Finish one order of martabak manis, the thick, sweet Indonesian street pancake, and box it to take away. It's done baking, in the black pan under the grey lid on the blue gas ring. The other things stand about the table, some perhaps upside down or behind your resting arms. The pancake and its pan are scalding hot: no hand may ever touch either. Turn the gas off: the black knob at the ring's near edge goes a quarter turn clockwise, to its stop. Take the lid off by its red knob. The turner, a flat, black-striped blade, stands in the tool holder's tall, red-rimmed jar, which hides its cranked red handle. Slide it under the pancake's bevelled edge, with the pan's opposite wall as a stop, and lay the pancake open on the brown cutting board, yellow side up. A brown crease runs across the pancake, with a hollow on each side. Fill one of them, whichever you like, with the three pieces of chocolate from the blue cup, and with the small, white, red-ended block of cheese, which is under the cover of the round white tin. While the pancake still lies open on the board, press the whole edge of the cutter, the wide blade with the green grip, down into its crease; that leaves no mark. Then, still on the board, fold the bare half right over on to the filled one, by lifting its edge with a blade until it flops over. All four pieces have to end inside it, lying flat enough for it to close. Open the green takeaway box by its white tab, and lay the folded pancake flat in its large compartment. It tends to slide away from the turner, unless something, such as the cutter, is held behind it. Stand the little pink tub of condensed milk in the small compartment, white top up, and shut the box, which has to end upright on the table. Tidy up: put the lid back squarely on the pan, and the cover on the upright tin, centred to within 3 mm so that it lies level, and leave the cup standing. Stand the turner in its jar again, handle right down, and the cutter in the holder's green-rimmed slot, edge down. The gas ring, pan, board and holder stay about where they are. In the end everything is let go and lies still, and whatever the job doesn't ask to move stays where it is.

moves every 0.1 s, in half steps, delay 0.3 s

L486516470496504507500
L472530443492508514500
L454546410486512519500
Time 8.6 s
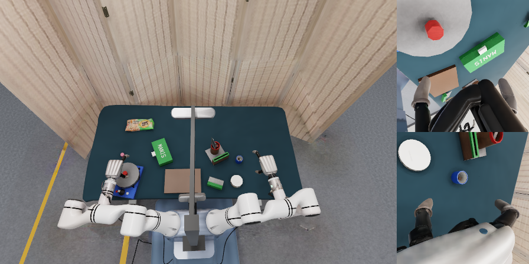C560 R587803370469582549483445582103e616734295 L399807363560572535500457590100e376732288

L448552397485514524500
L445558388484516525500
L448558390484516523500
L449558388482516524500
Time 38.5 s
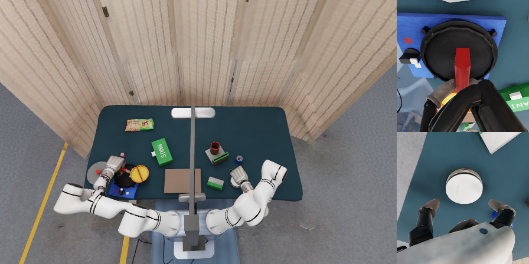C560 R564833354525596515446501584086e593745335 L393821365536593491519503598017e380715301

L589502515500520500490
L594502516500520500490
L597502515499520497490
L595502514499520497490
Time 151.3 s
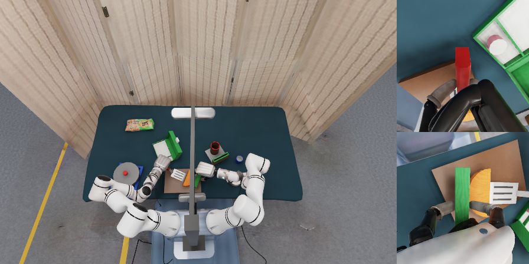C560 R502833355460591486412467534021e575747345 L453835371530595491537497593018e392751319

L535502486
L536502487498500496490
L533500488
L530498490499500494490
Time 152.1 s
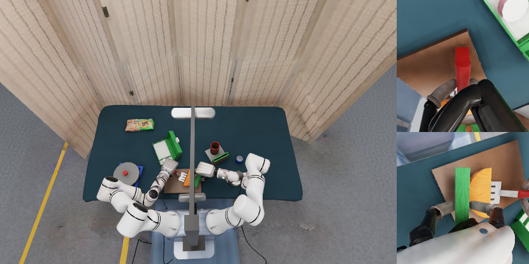C560 R502833355460591486412467534021e575747345 L464835366536592487537498593018e396756320

L480486509
L492492505
hold
hold
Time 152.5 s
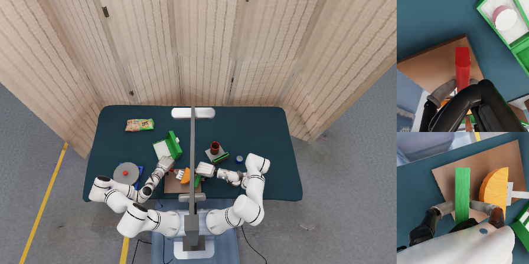C560 R502833355460591486412467534021e575747345 L458831369540591487536498593018e391749318

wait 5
R509484496 L478496505500496500490
R521468492 L458492511500492500490
R536450506499506497490 L433488517501486503490
R547440520497512493490 L422484520501484503490
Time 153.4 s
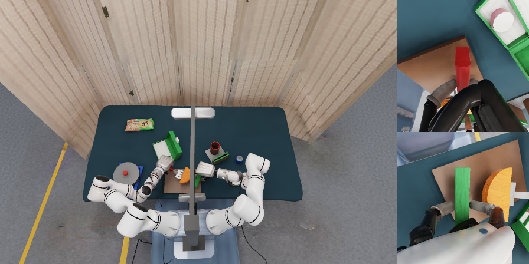C560 R503832355460591486412467534021e576744345 L458831369541590487536498593018e390747317

R567442556491530488490 L417484519502482501490
R581452581486542482490 L419484520500480500490
R585470591483546478490 L417486528499476502490
R582482588485544479490 L412486535501472503490
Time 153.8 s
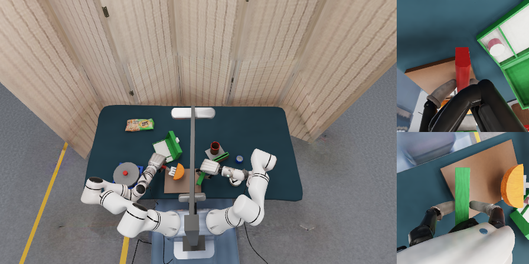C560 R512820359462592487415471544021e580732345 L443828373542591492526497597018e386741314

R579490585484544481490 L413490542501466503490
R579490585484544481490 L414494548501460503490
R578488584484544481490 L429500557501458506490
R577488581484544481490 L443508561501460506490
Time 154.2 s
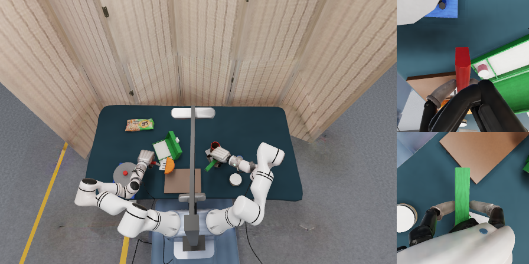C560 R529816377471595486432489572021e581715343 L426825379542591499506498600018e384737312

R546508547491524488490 L470522566500462504490
R517526515499506494490 L485530570497462508490
R501526494 L511524554495476516490
R501508498 L526514535491488525490
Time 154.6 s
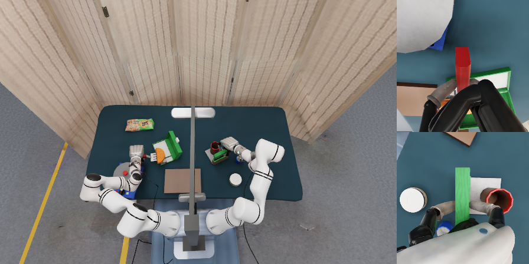C560 R542814393478596485453503588021e577706343 L413827391536593511476497597018e390740320

L531502519491496530490
L532494513491498530490
L527486510489500529490
L525480509489500529490
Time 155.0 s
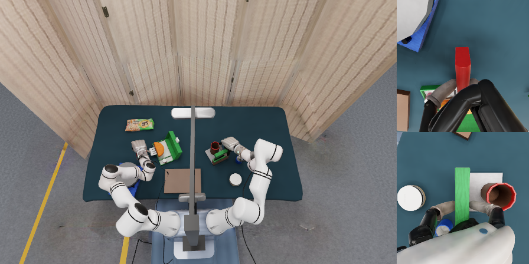C560 R542817392478596484453504588021e576708343 L415830399518598509465497594018e404745332

L503482502495500520490
L485488493497500512490
L465492485496498510490
L459492486497498508490
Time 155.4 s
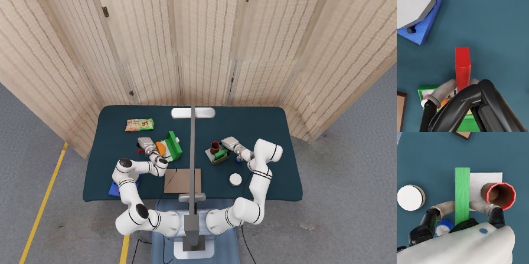C560 R542817392478596484453504588021e576708343 L419827401500600503466497594018e414746338

L454488483499498506490
L451480484
L447468483500500500490
L447460483503500495490
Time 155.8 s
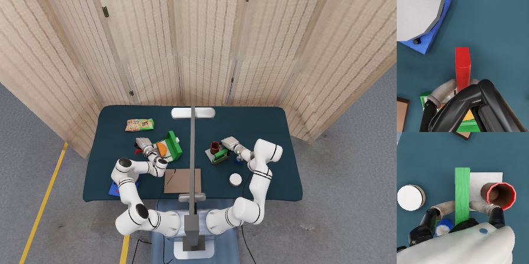C560 R542817392479596484453504588021e576708343 L412826398495600501466498594018e412743337

L450456486505498489490
L455456486507498485490
L472472492505500492490
L484490495
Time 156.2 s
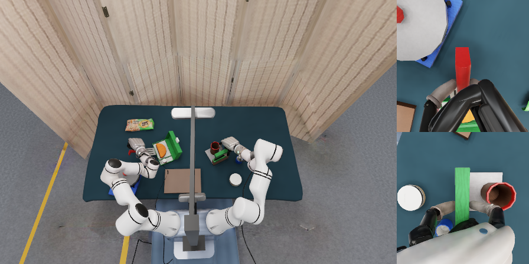C560 R542817392479596484453504588021e576708343 L403819394500600502466498594018e403737333

hold
hold
hold
R500506500
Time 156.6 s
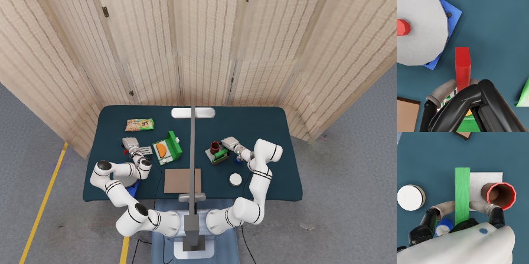C560 R542817392479596484453504588021e576708344 L400815393504600504466497594018e397732330

R500512500
R500514500
R499514502499500502490
R499514502
R498514499
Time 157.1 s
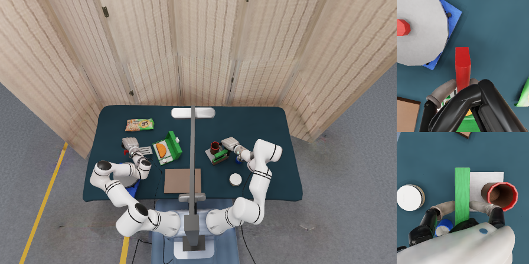C560 R542819392479596484453505588021e576710344 L400815393504600504466497594018e397732329

R497514498
R497512501
R497512501
R498512499
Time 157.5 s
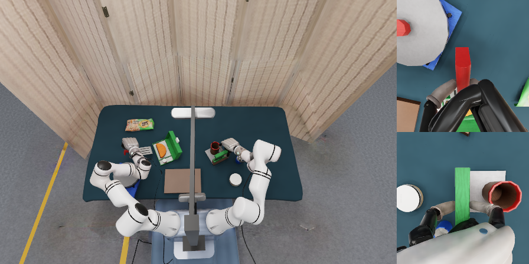C560 R543822392479596483453505588021e576712345 L400815393504600504466497594018e397732329

R498512499
R499512502
R497514501
R497508501
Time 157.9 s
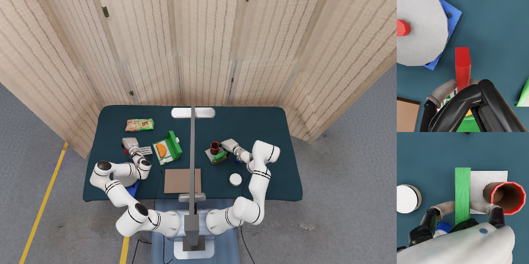C560 R542825392479596483453505588021e576715346 L400815393504600504466497594018e397732329

hold
hold
R500500500
hold
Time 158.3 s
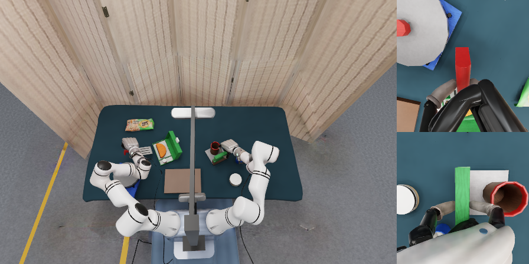C560 R542826392479596483453505588021e576717346 L400815393504600504466497594018e397732329

hold
R500500500500500500524 L535494501502502482490
R500500500500500500524 L569488498505504465490
R505476503500500500516 L603482498507508450490
R512450507500500500506 L618480496508510441490
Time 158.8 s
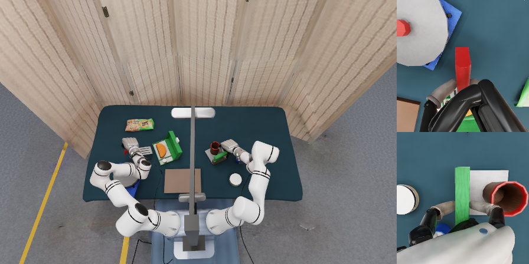C560 R542826392478596483453505588022e576716346 L402815393508600505466498594018e396731328

R507412511504494500500 L626478498507512439490
R499390506507490500500 L626480498507512439490
R488372504512486500500 L629480498507512439490
R481368500512486503500 L627480496507512439490
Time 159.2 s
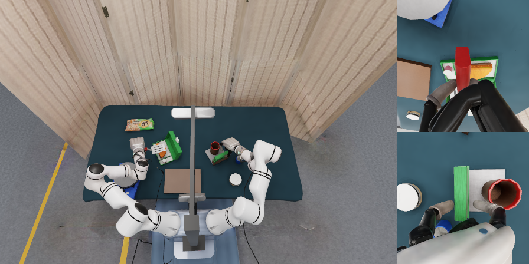C560 R544817393477596483452504588034e577708342 L425811393546588509472505596018e391730323

R478370501515484502500 L630480491509514437490
R477374500515482502500 L631478487509512437490
R472392499517478503500 L632478485507512439490
R471408498520476503500 L633476486509512437490
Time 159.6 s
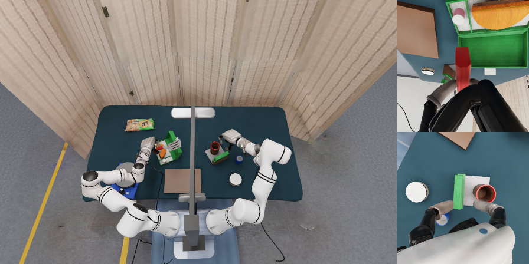C560 R540791393476597489444496583034e578691333 L450806392581559508483509598018e387738316

R453426497525468506500 L615480489508510446490
R440434498532460508500 L597484492505508454490
R429462493538454512496 L554488496502504473490
R427488492538452512500 L521494497501502491490
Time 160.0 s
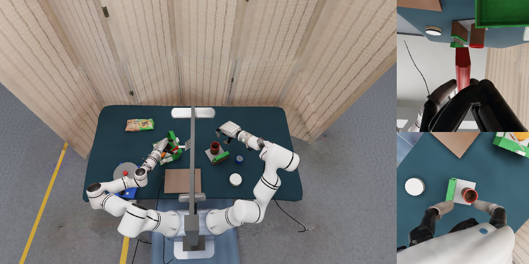C560 R533771394474597498432483571034e579684326 L475802390598520504494508599018e389755309

R419508490535448515500 L504494500
R414514491540444515500 L504496500
R425526489534452514500 L504496500
R439530488528462512500 L506496499
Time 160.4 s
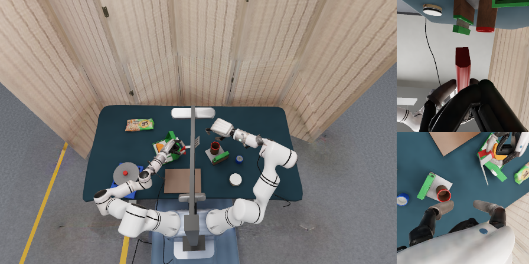C560 R519767394465592515415462536034e579693333 L481801390599510503496507600018e392764306

R468520492515480507500 L506496499
R488508493503492502500 L506496499
L504496498
L504496498
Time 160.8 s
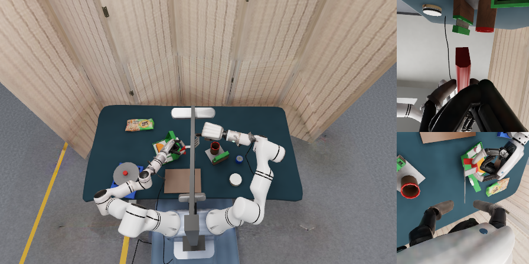C560 R507772392453586522413451504034e578707343 L481801390599510503496507600018e392764306

L506496499
L506496499
L506496499
L506496499
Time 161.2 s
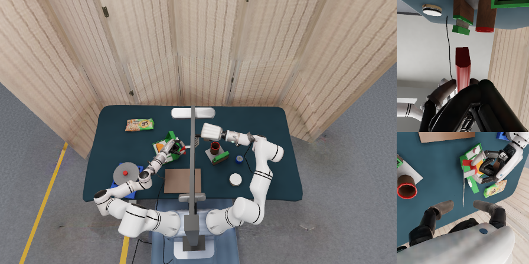C560 R507771392453585522413451503034e577708343 L482801390600509503496507600018e392764306

L506496499
L504496500
L503496499
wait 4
R491514499
R485526498
R487528499
R494514501
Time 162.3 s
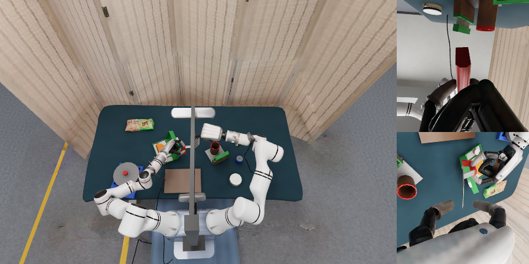C560 R506772392453585522413451502034e577709344 L482801390600509503497507600018e393764306

R495512504
R493514503
R494516501
R494512501
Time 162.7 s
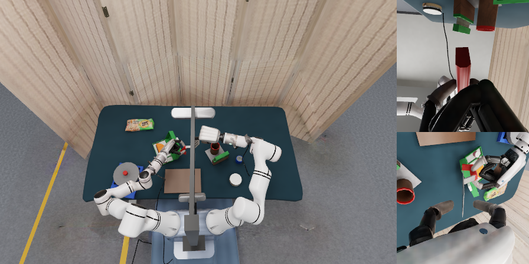C560 R504776391453585522413451502034e576712345 L482801390600509503497507600018e393764306

R493512503
R493514503
R496510502
R500504504501502498465
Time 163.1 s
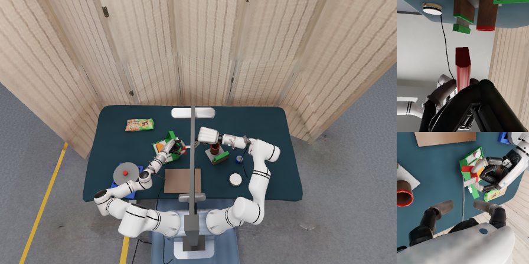C560 R502779391453585521413451502034e575714346 L482801390600509503497507600018e393764306

R501500506501502498465
R501500503501500498493
R502500504
R502500504
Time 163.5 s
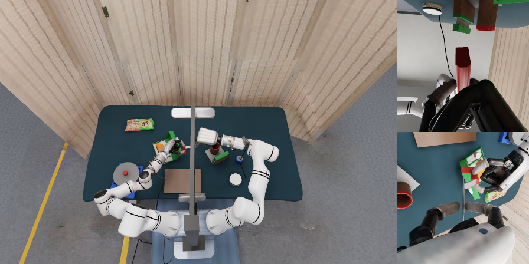C560 R502781391453586522413451503001e575715346 L482801390600509503497507600018e393764306

R502500504
R502500504
R502500504
hold
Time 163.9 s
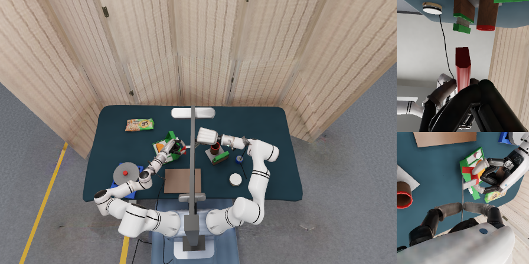C560 R502780391453586522412452502001e575715346 L482801390600509503497507600018e393764306

hold
L500502500500500500527
L500502500500500500527
L499502502500500500518
R497496498 L500500500500500500505
R497496498
R497498498
R497498498
